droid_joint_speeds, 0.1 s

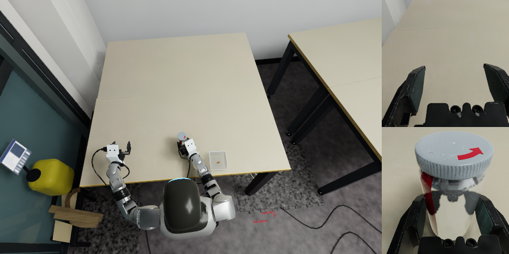R joints -26 2 14 27 5 5 5, 415 -4 50, 89 41 -17, 42 -91 -1, 53. L joints -18 37 25 3 -23 35 -27, 388 307 149, 98 -9 -16, -9 -100 2, 71. Camera -111 -23 1099, 50 -3 -86, -10 -99 -2

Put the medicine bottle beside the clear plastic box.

[0.03, -0.02, 0.00, -0.46, 0.01, 0.41, -0.02, 0.85, 0.00, 0.00, 0.00, 0.00, 0.00, 0.00, 0.00, 0.11]
